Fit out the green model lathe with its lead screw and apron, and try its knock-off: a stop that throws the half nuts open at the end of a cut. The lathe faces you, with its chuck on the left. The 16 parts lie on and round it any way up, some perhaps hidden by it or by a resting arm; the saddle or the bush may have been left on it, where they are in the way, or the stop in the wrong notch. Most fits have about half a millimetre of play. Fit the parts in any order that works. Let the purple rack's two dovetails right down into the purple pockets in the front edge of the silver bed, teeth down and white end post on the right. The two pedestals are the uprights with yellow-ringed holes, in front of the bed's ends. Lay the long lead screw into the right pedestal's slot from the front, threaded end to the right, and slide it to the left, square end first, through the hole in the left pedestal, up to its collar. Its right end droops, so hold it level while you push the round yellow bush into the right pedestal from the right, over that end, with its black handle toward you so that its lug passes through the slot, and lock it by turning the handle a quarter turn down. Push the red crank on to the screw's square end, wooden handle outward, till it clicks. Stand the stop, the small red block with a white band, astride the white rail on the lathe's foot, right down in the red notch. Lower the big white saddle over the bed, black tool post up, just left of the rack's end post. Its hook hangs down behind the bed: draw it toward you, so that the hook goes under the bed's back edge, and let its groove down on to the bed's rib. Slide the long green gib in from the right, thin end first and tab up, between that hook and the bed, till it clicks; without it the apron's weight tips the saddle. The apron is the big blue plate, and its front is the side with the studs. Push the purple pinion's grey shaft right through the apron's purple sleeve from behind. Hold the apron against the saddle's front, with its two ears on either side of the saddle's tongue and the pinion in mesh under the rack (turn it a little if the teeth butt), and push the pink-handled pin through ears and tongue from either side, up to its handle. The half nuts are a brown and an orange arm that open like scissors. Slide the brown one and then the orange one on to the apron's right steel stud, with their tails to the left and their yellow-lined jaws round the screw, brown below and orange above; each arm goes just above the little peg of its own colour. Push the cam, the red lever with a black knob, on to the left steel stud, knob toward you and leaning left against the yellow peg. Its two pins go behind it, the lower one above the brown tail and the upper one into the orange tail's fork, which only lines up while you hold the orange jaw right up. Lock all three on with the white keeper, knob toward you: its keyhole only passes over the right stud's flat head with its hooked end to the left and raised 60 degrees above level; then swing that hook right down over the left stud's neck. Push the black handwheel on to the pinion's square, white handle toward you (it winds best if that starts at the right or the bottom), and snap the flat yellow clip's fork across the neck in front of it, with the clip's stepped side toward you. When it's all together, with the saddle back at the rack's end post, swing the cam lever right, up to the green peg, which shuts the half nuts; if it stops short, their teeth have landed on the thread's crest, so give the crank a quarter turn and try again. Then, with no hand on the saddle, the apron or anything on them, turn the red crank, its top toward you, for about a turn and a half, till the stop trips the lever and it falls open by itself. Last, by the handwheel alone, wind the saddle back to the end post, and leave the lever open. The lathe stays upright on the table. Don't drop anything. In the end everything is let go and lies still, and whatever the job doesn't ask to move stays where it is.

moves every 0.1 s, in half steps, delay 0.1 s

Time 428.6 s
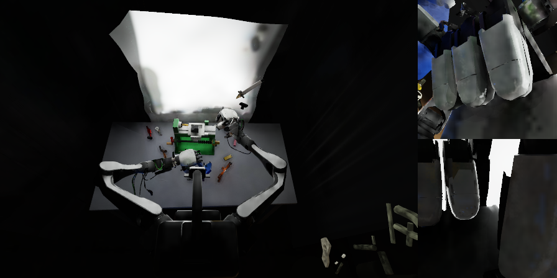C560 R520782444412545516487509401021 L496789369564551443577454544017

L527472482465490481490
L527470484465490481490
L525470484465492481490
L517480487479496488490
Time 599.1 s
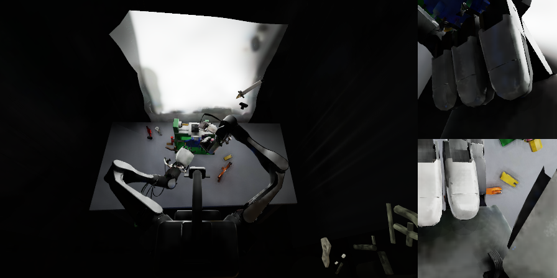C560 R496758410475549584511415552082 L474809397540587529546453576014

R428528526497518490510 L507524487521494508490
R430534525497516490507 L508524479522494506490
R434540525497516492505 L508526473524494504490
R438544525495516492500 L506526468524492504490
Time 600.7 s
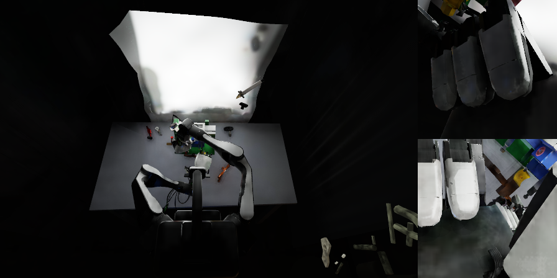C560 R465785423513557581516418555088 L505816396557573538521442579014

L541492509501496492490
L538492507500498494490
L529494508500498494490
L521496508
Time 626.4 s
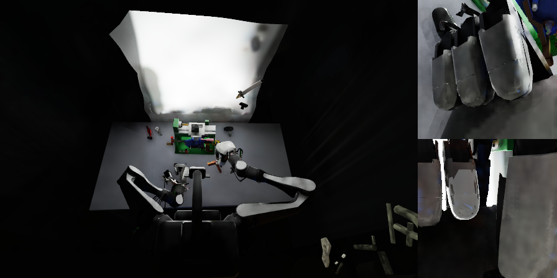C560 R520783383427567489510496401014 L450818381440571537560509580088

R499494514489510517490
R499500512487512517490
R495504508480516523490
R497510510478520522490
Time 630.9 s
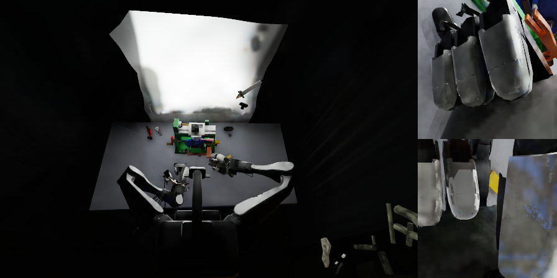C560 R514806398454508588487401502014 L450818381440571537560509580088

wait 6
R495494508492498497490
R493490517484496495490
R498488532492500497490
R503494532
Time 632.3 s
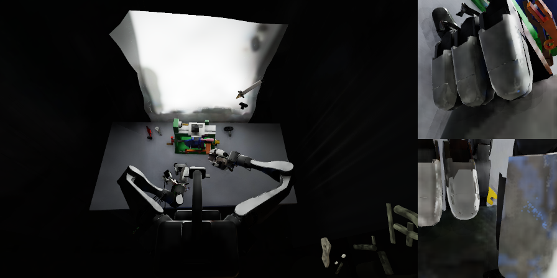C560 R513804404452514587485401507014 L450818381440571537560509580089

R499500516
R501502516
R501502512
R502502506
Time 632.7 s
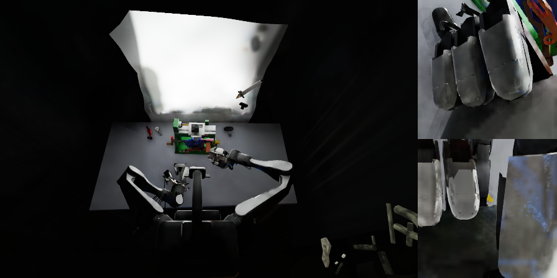C560 R513804406452514587485401507014 L450818381440571537560509580089

hold
hold
hold
R500502504504498500490
R499506510508498503490
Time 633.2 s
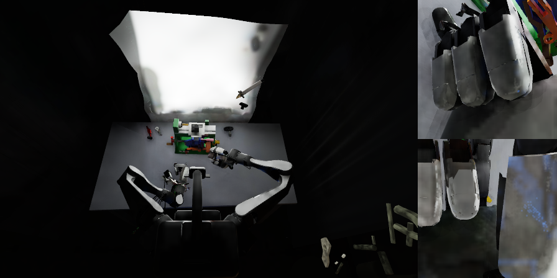C560 R513804407452513587486401507014 L450818381440571537560509580089

R499504512506498502490
R502504506
R502500504
R502500502
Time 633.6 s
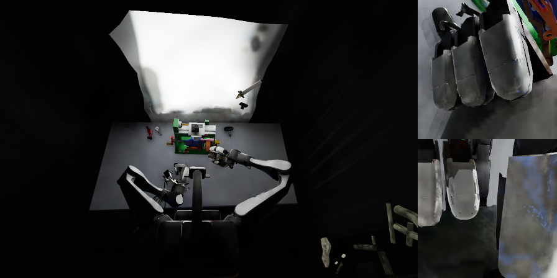C560 R513804408451510587486401504014 L450818381440571537560509580089

hold
R500500502
R500502502
R498502502
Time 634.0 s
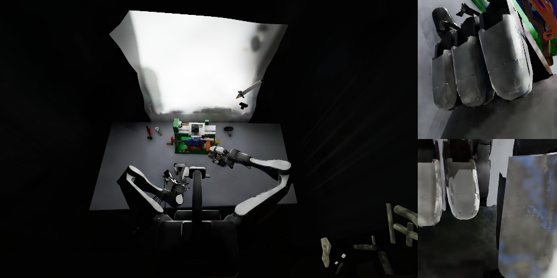C560 R513804409451510587486401504014 L450818381440571537560509580089

R500504502
hold
hold
R504502502
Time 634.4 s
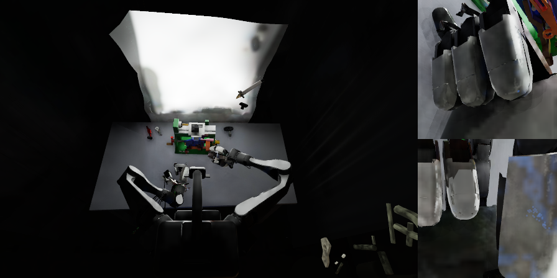C560 R512804409451510587486401504014 L450818381440571537560509580089

R506500502
R506498502
R502500502
R498500500
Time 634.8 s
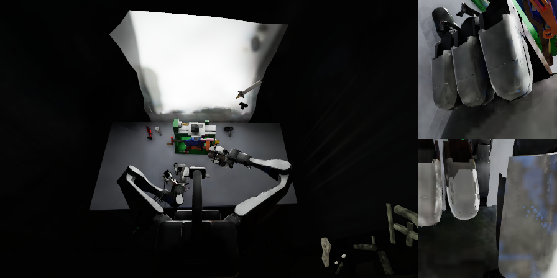C560 R512804409451510586487401504014 L450818381440571537560509580089

R500500504
R499500508
R501500508
R502500506
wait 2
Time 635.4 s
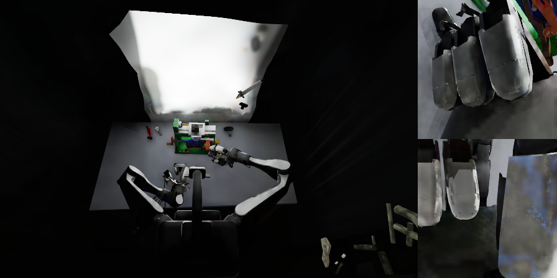C560 R512804410451510587487401503014 L450818381440571537560509580089

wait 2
R498500502502502500490
R496500502506504498490
R498500502
R500500502
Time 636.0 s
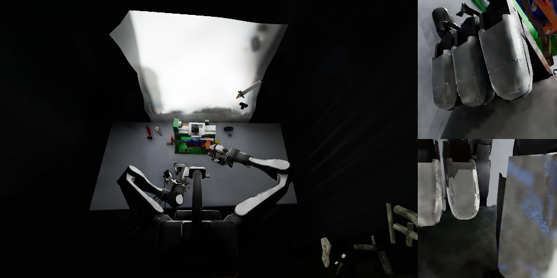C560 R512804411453508588486401501014 L450818381440571537560509580089

R502500502
R500500502
hold
R498500502
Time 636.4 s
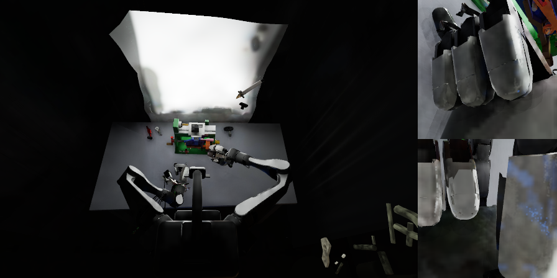C560 R512804412453508588486401501014 L450818381440571537560509580089

hold
R500502502
R500502502
R502500502
R502500506
R502500506
R503500512
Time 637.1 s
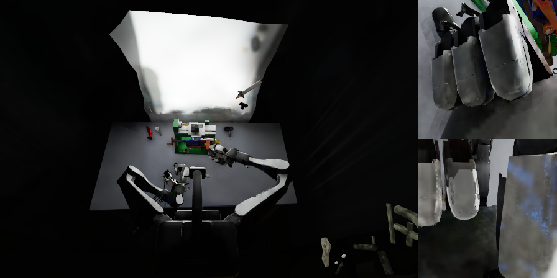C560 R512804412452508587486401501014 L450818381440571537560509580089

R503500514
R503500516
R501500510
R502500506
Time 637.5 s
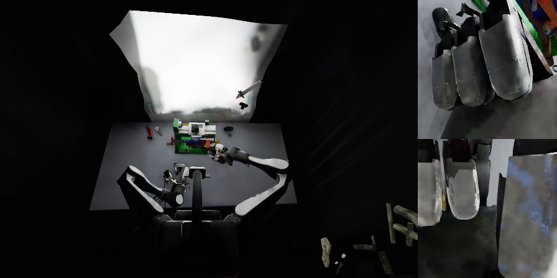C560 R512804414452508587486401501014 L450818381440571537560509580089

hold
hold
R502504500500500506490
R504508500501500512490
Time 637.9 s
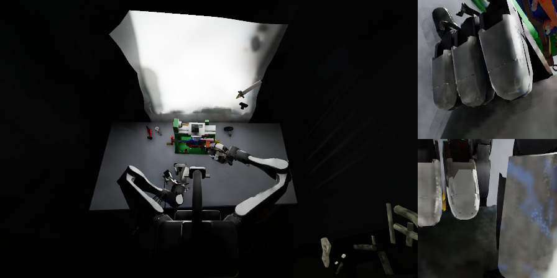C560 R512805414452508587487401502014 L450818381440571537560509580089

R504508502501500514490
R502508502501500514490
R504504502501500508490
R502500502
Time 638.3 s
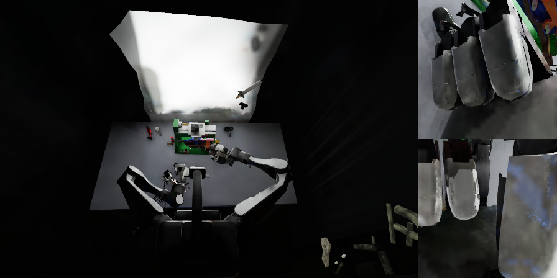C560 R513806414451504587495400502014 L450818381440571537560509580089

hold
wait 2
R500500500500500500518
R500500500500500500518
R500500500500500500514
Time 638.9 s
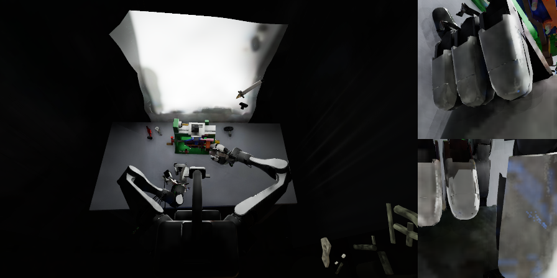C560 R513806414451503587496400501017 L450818381440571537560509580089

R500500500500500500508
R500500500500500500506
R500500498500500500505
R500500500500500500505
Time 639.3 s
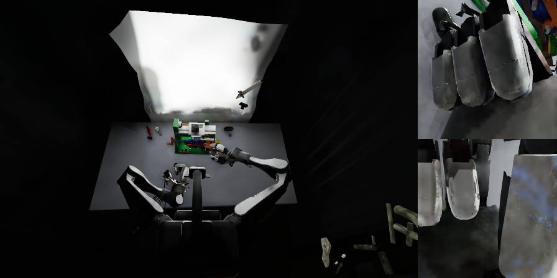C560 R513806414451503587496400501021 L450818381440571537560509580089

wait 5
R499504486 L484496523499490488500
R500506472 L467494544500480476500
R502506450 L455484559504476474493
R503504436 L451480562506474474493
R497496438502486498500 L451484560502474474486
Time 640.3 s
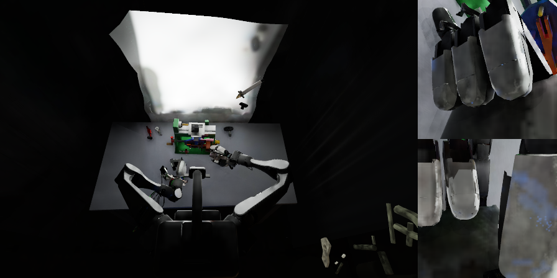C560 R514807408453502588496400500021 L444819389451582528548499588088

R492488447506476496500 L453484561502476474488
R489482463512470497513 L451484560504476474481
R488480473514468497513 L451484558504474474486
R492482479514468497521 L449484558502474474482
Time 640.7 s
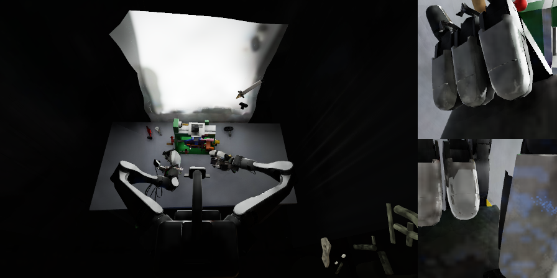C560 R511804400435498576493401492027 L436817399465591521531491595068

R495484484514470495518 L451482560504474474487
R495486484514470495525 L449484560504474474482
R493488481512470495520 L451486558502474474486
R489490483512470497526 L451486558502476472481
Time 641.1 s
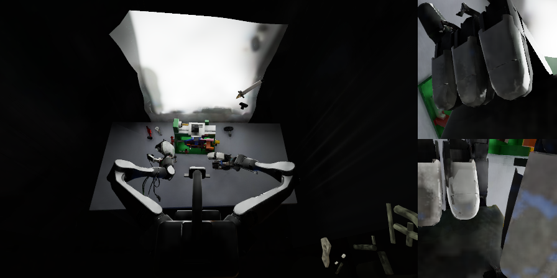C560 R509802394418495557493402481046 L428816409481597516512486598047

R487492483514468497521 L451484558504476472487
R489494485514468497526 L447484558502474474491
R489494485514470497521 L449486558502474472495
R487498485514470497526 L453486561502474472500
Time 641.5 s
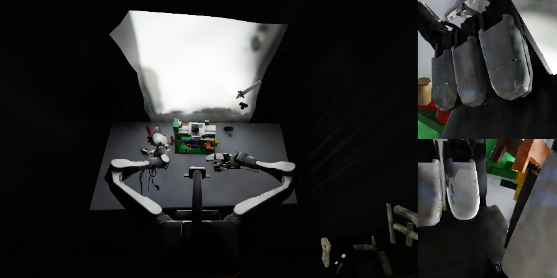C560 R507801390407493536496405470068 L421815420499599515492485599033

R485500481514468497521 L453488559502474472500
R485502483512470497517 L453486559502474472500
R487504483512470495512 L453486559502476472500
R491504491506482496508 L471490540503484484500
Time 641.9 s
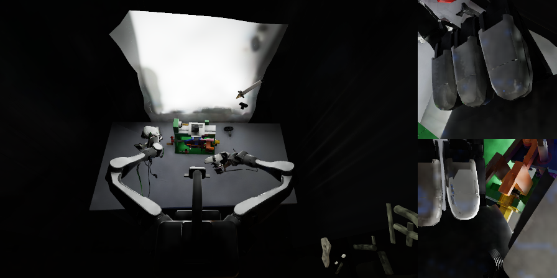C560 R505801385401493511502409459086 L412813430517597516472489595032

R490504493504484498506 L473492534503486486500
R491506487508480497505 L477496532501486482500
R491506489508482499500 L477496534501486482500
R492504493504488500500 L480494525501490490500
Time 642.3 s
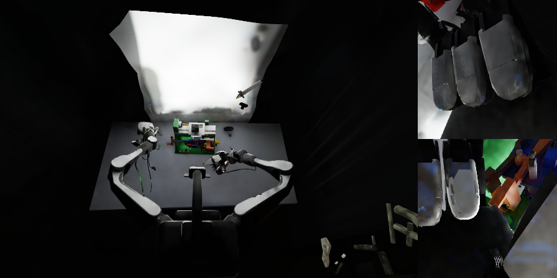C560 R503802383400495498506411455088 L408812436526595519462492592032

R493506491504486498500 L489496511
R491508487508480497500 L500498504
R489508487508480497500 L504500500
R489508487506482498500
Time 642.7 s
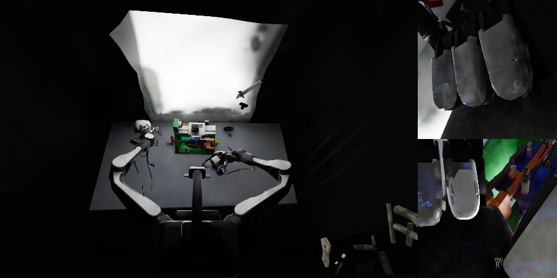C560 R502804381401497486510413451088 L406811437526594520460492591032

R491508489504484498500
R491508491504486498500
R491508489506484498500
R493504491504488498500
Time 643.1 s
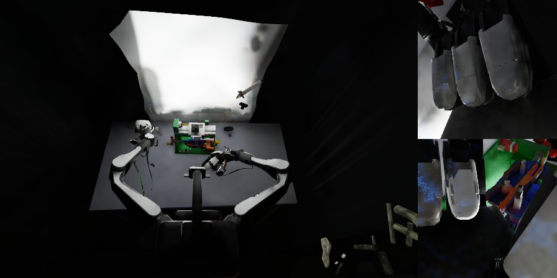C560 R501806378403499474514415448088 L406811437527594520460492591032

R496502498
hold
hold
hold
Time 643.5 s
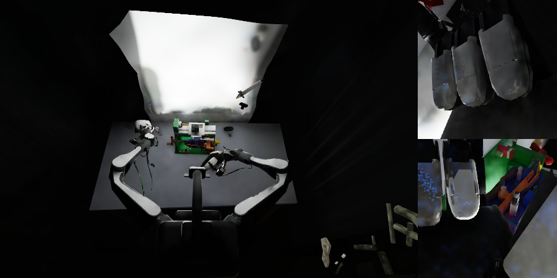C560 R500806378404500472515416449089 L406811437527594520460492591032

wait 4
L506518504
L508532507
L510538505
L508534505
L504526504
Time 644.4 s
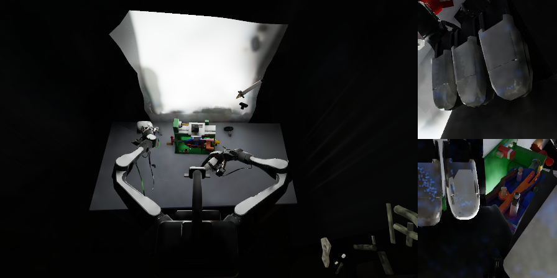C560 R500806378404500472515416449089 L409817438528594520460493591032

L502520504
L502516504
L502516504
L502516502
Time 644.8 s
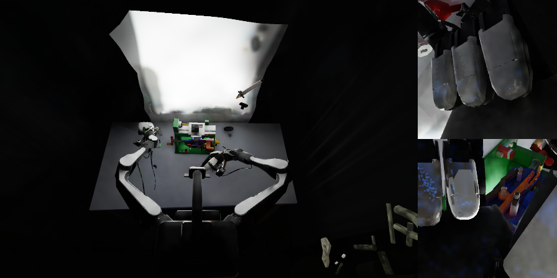C560 R500806378404500472515416449089 L409820439528594520460492591032

L502518502
L500512502
L500506502
hold
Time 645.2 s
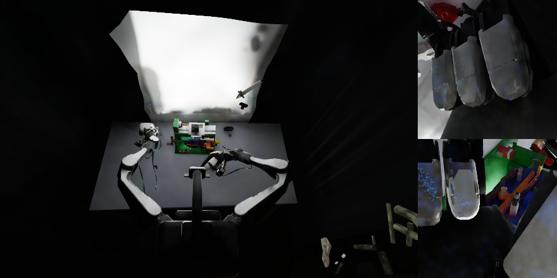C560 R500806378404500472515416449089 L410822440527594520460493592032

hold
hold
L496500500
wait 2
L498500500502500502469
L498500500502500502469
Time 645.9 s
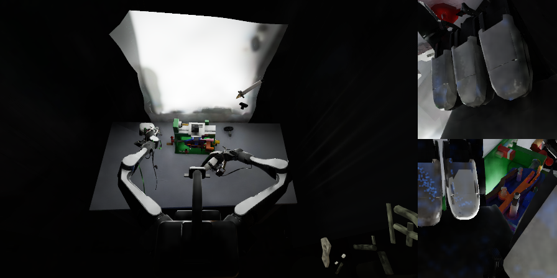C560 R500806378404500472515416449089 L410822440527594520461492592020

L500500498500500500482
L500500500500500500487
L500500500500500500487
L500500500500500500487
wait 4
L500472500
L500446500
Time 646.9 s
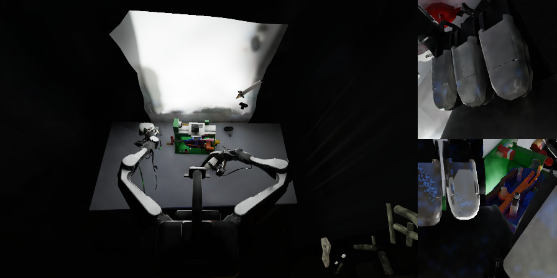C560 R500806378404500472515416449089 L410822439526595519461493592017

L472444500496492498490
L440454495490486495490
L442468497492486497490
L432474499494486496490
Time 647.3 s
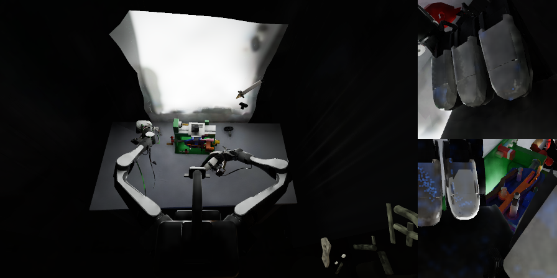C560 R500806378404500472515416449089 L403814438527595514456499590017

L428480494491484491490
L422482492489482487490
L436482499495486492490
L436474503503486490490
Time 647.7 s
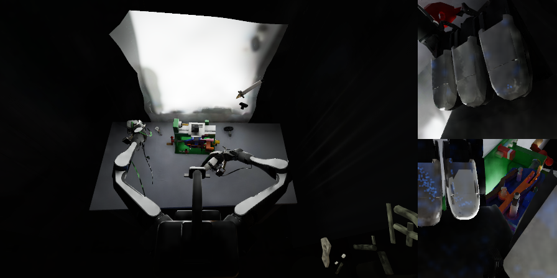C560 R500806378404500472515416449089 L391812436532594509448509585017

L432468499503488484490
L426466498504486480490
L434468501505486488490
L419454504511484485490
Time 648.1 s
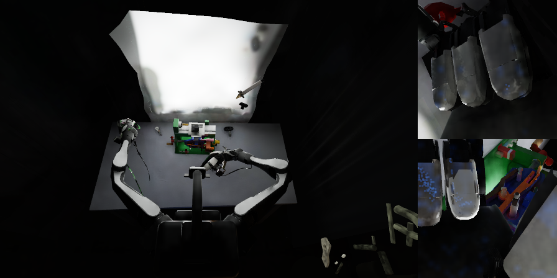C560 R500806378404500472515416449089 L380807435541591512443515581017

L409442503518482477490
L409432505528476472490
L402426496528476476490
L435440489522482472490
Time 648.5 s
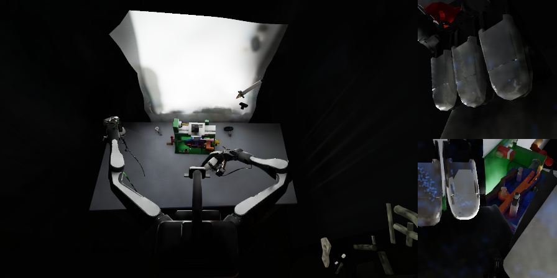C560 R500806378404500472515416449089 L368797435556578527439516578017

L465454487519484467490
L505474484511490465490
L533490483503496462490
L556500478499502462490
